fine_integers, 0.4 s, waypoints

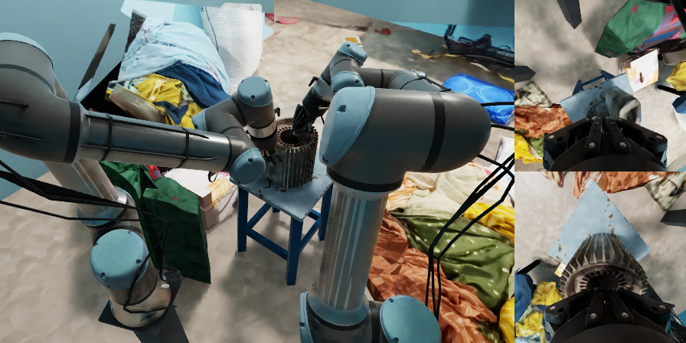R 536 17 164, -16 44 -88, -94 -34 0, 1. L 424 64 150, 27 -7 -96, 71 69 15, 2. Camera -310 -88 901, 66 17 -73, 25 -97 0
53589,1749,16449,-22942,16116,5761,79,42385,6438,14976,11352,26328,630,209

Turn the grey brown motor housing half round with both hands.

53048,887,14869,-22932,16136,5773,40,42669,6875,13293,11359,26345,646,195
